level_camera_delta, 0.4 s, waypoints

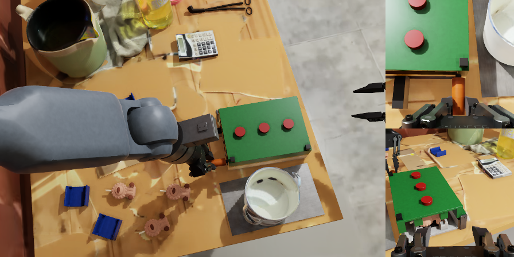R 302 738 325, -83 53 17, 20 0 98, 55. L -11 824 222, 33 94 5, 15 0 -99, 17. Camera 868, -7 93 35, 100 7 0

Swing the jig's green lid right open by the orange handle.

R500500500500500500499 L500492500500499500483
